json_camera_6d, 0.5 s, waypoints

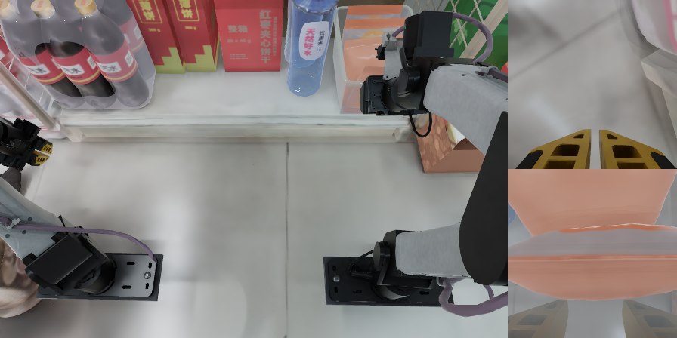R 245 -134 689, 2 -10 100, 100 -1 -2, 35. L -479 -36 818, 16 22 96, 46 -88 13, 4. Camera 783, -3 -43 -90
{"right": {"position": [0.245, -0.134, 0.689], "rotation": [-0.013, -0.995, -0.097, 1.000, -0.011, -0.019], "gripper": 0.035}, "left": {"position": [-0.479, -0.036, 0.818], "rotation": [-0.871, -0.425, 0.247, 0.463, -0.877, 0.127], "gripper": 0.004}}

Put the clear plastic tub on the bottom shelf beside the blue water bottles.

{"right": {"position": [0.244, -0.165, 0.685], "rotation": [0.000, -0.989, -0.151, 0.999, 0.006, -0.036], "gripper": 0.036}, "left": {"position": [-0.479, -0.036, 0.818], "rotation": [-0.871, -0.425, 0.246, 0.463, -0.877, 0.127], "gripper": 0.004}}
